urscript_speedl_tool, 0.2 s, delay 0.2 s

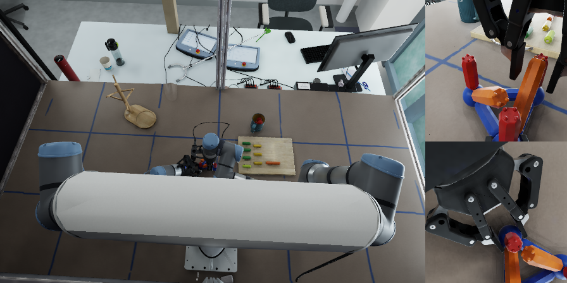R -4 1409 543, 0 100 1, 7 -1 100, 36. L -61 1469 546, 68 63 36, 46 0 -89, 34. Camera 1489, 1 90 44, 100 -1 0

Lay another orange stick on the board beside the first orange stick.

speedl(in_tool([0.000, 0.000, 0.000, 0.00, 0.00, 0.00]), a=5) # right
rq_move(255) # right
speedl(in_tool([0.001, -0.004, 0.001, 0.00, 0.00, 0.00]), a=5) # left
rq_move(254) # left
